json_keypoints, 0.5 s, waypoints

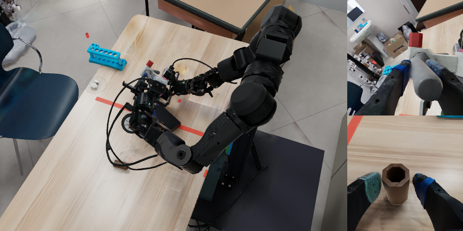R 406 -101 41, 92 12 -38, 13 -99 0, 34. L 362 31 283, 33 -94 -8, -78 -22 -59, 15. Camera -20 739 1240, 21 -52 -83, -93 -38 0
{"right": {"points": [295.2, -114.7, 86.3, 402.2, -74.1, 41.3, 408.9, -127.5, 41.3]}, "left": {"points": [322.4, 143.7, 292.3, 348.7, 27.1, 272.4, 375.6, 34.8, 292.7]}}

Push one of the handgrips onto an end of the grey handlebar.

{"right": {"points": [287.9, -116.5, 81.7, 398.9, -92.5, 41.8, 401.5, -112.3, 41.9]}, "left": {"points": [322.4, 143.7, 292.3, 354.4, 28.7, 276.7, 370.0, 33.2, 288.4]}}
